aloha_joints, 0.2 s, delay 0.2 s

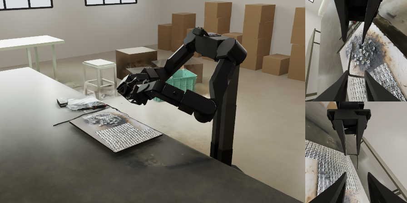R joints -37 24 33 -76 18 43 -36, 518 -46 188, 26 96 -3, 70 -16 70, 35. L joints 43 -24 -35 89 -7 -57 -11, 517 33 189, 43 -75 -50, -71 6 -70, 28. Camera 991 1683 803, -32 -88 -34, -94 34 0
[0.746, -0.418, -0.619, 1.552, -0.130, -0.989, -0.185, 0.28, -0.653, 0.411, 0.568, -1.319, 0.322, 0.749, -0.624, 0.35]

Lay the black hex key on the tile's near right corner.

[0.748, -0.417, -0.619, 1.552, -0.130, -0.989, -0.185, 0.22, -0.657, 0.390, 0.573, -1.315, 0.327, 0.744, -0.609, 0.35]
